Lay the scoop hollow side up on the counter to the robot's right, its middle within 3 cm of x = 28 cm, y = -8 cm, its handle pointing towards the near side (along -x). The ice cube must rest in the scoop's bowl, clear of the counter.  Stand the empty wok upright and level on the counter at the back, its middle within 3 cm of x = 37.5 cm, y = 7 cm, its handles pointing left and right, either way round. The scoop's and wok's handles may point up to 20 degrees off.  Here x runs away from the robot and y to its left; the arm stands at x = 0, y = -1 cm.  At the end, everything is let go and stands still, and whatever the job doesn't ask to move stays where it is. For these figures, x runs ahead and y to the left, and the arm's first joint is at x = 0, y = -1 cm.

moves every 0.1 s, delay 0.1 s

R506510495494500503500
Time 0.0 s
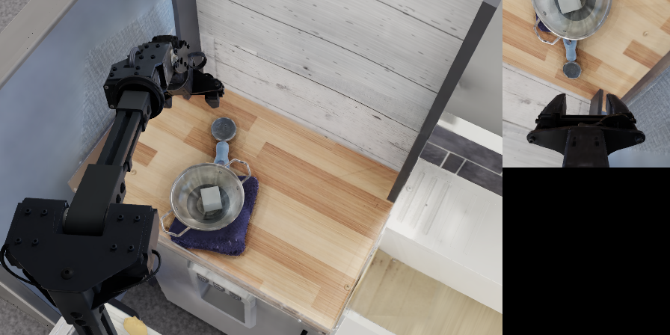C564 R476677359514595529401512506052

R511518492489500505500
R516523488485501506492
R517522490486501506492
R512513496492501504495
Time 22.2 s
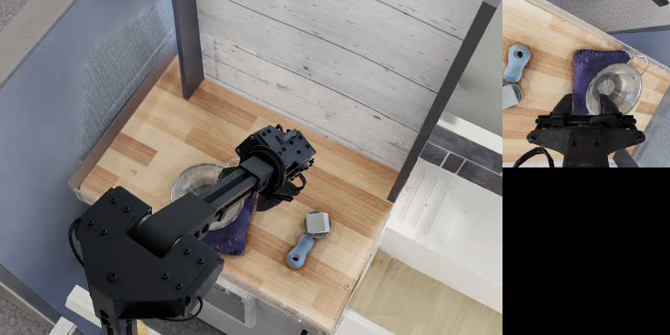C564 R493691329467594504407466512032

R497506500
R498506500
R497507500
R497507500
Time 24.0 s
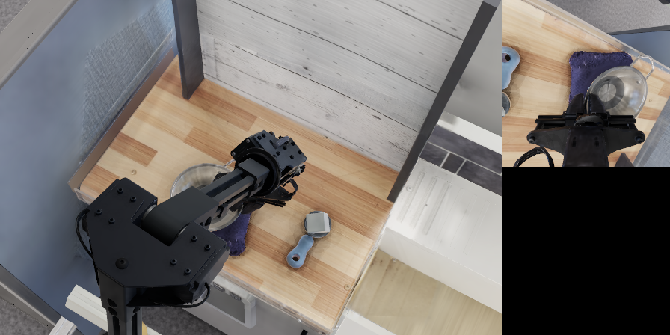C564 R490694329465594503407465514005

R503487511501518499496
R503492512501519499496
R503494513502519499496
R503494512502519499496
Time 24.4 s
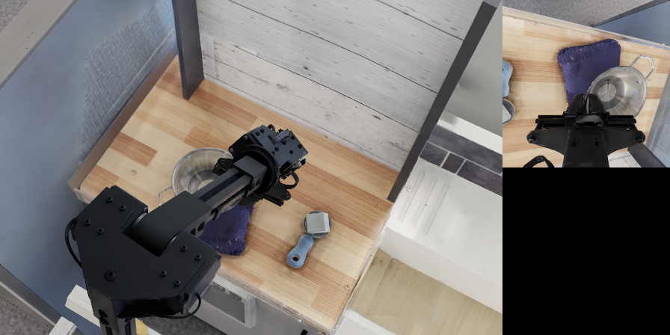C564 R491691332467594509413466537005

R503495512502519499496
R503495513502519499496
R502496512501520499496
R503496512501520499496
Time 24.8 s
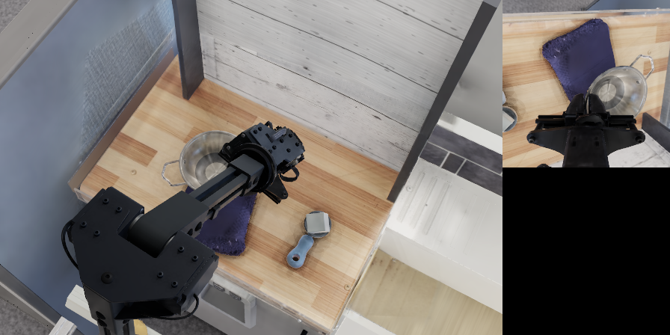C564 R492690336472594517426467558005

R502497512502519499496
R502497513502519499496
R502497512501519500496
R502499511501519500496
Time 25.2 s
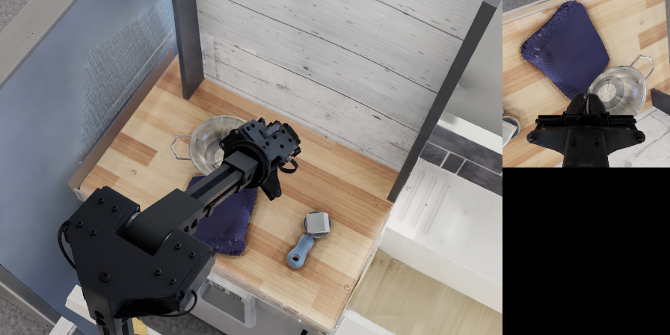C564 R493691339478595524444468576005

R503499511502519499496
R503501512501518499496
R502503511501518499496
R502507510501515499496
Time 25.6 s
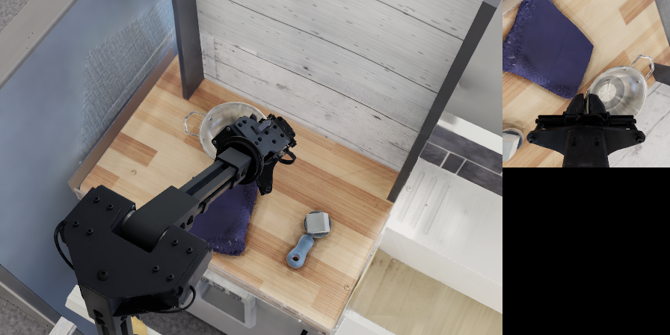C564 R493691343486594530467467589005

R502508508501511499496
R502509506500509499496
R501508505500507499496
R501504504501505500496
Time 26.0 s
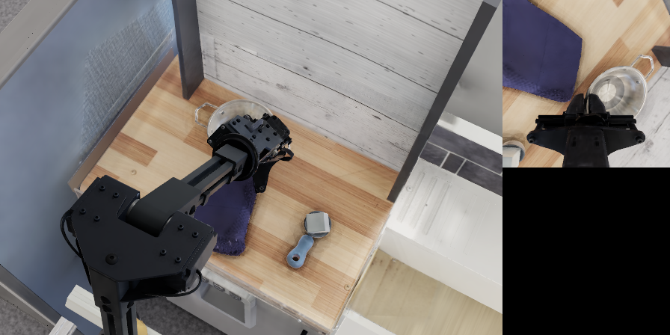C564 R494694346492595531480468593005

R501503502
R502504502
R501506502
R501506501
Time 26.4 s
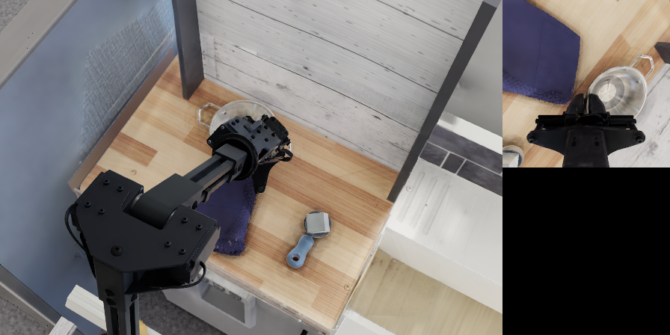C564 R494696347493595532482467593005

R501503501
hold
hold
hold
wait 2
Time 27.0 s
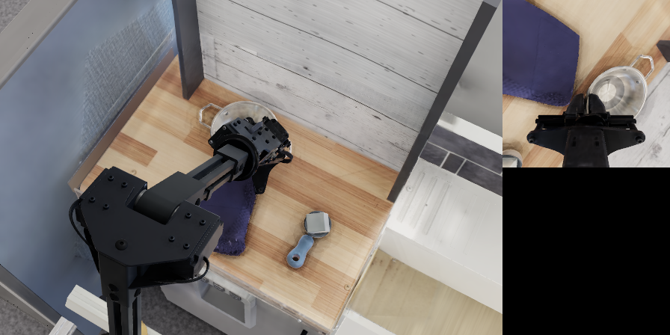C564 R495698347494594532483467593005

hold
R501499500500500500522
R500499500500500500522
R500500500500500500516
hold
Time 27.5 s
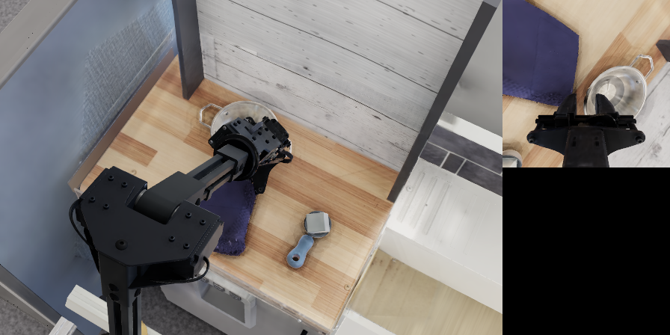C564 R495698347494594533483467593025

hold
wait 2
R501488496
R502476492
R503464490
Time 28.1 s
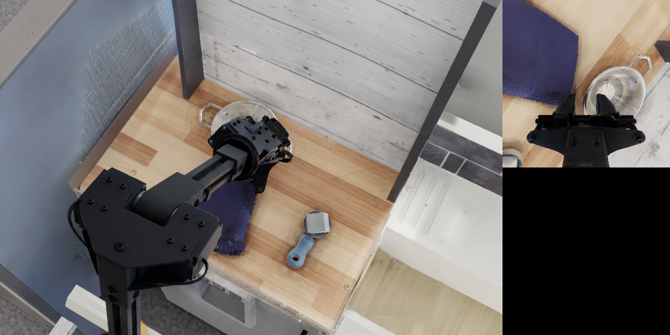C564 R494695347493594533482466593026

R502458489
R503473494
R503490498
R503498499
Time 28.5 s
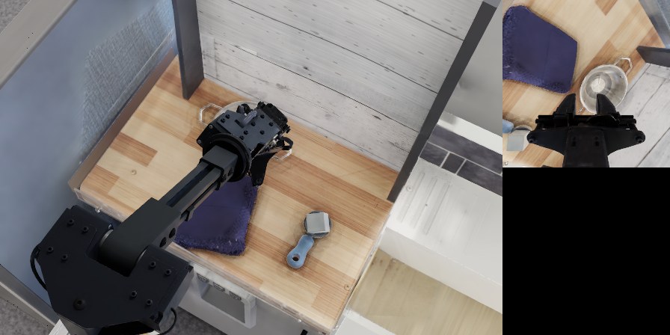C564 R493684344492594533481466592026

R502499499
R503499499
R502500499
hold
hold
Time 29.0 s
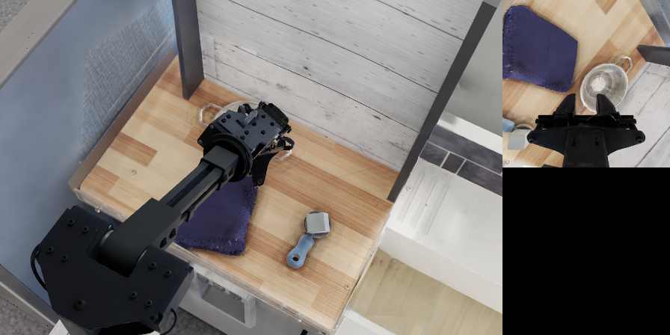C564 R494684344493594533481466592026

hold
hold
hold
hold
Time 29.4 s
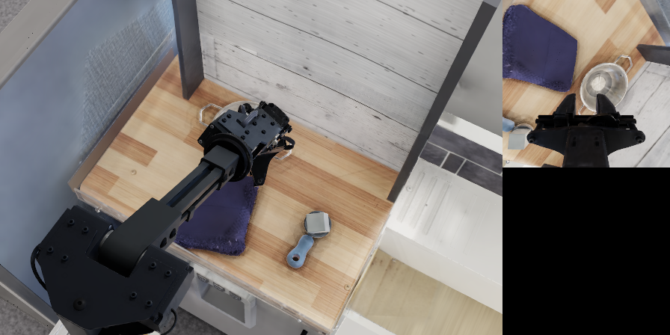C564 R494683344493594533482466592026

hold
hold
hold
hold
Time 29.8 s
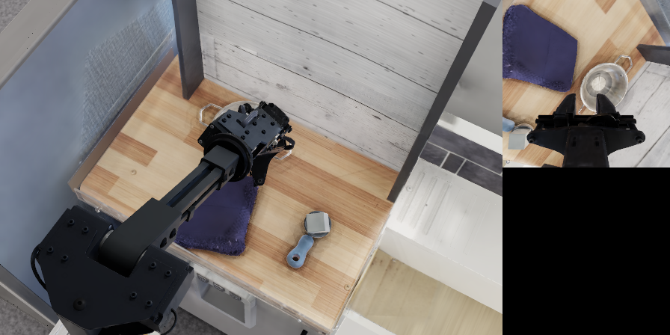C564 R494683344493594533482466592026

hold
hold
hold
hold
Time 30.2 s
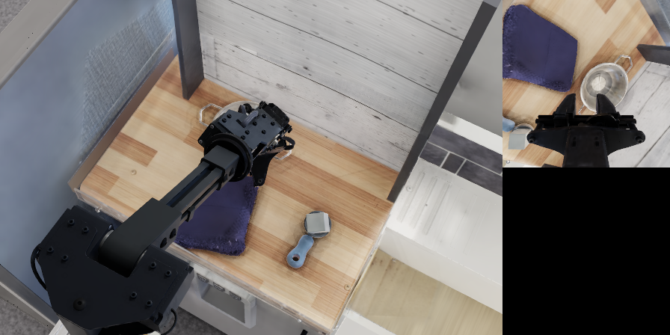C564 R494683344493594533482466592026

done
